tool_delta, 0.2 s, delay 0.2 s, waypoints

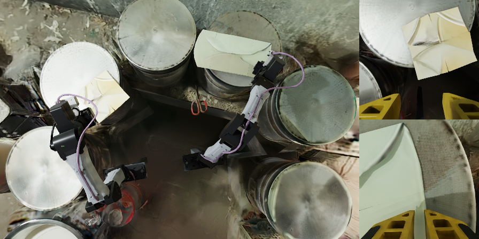R 423 1194 342, 30 77 57, 89 0 -46, 9. L -359 993 87, -17 90 40, 91 -2 41, 39. Camera 2111, 2 100 7, 100 -2 0

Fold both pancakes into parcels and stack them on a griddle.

R527530487472518474491 L500500500501501499501
